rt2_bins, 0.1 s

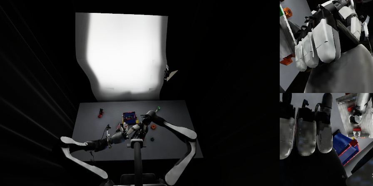R 300 27 210, -30 93 -19, -3 19 98, 90, tips 25 135 75, 29 18 84, 25 75 10, 40 75 -2, 55 74 -17. L 366 97 165, 42 -38 -82, -5 -91 40, 31, tips 34 -102 70, 35 -44 72, 16 -73 11, 30 -72 -4, 44 -72 -18. Camera -43 -9 1192, 62 -3 -79, -2 -100 3

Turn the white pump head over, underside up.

0 129 129 128 127 127 128 1 128 128 128 128 128 128 128 128 128 128 128 128 128 128 128 128 128 128 128 128 128 255 128 128 128 128 128 128 128 128 128 128 128 128 128 128 128
